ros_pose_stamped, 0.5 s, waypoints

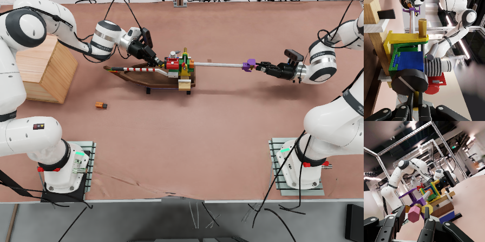R 392 -358 160, 6 98 20, 83 7 -56, 34. L 407 97 172, -63 -78 4, 2 4 100, 12. Camera -225 8 1027, 37 -1 -93, -2 -100 0
right_pose: {position: {x: 0.3919, y: -0.3581, z: 0.1595}, orientation: {x: -0.567, y: -0.278, z: -0.380, w: 0.676}}
right_gripper: {position: 0.0339}
left_pose: {position: {x: 0.4069, y: 0.0973, z: 0.1718}, orientation: {x: 0.652, y: -0.234, z: -0.236, w: 0.681}}
left_gripper: {position: 0.0120}

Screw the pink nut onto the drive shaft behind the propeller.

right_pose: {position: {x: 0.3907, y: -0.3582, z: 0.1608}, orientation: {x: -0.569, y: -0.277, z: -0.382, w: 0.674}}
right_gripper: {position: 0.0005}
left_pose: {position: {x: 0.4067, y: 0.0973, z: 0.1718}, orientation: {x: 0.652, y: -0.234, z: -0.236, w: 0.681}}
left_gripper: {position: 0.0000}
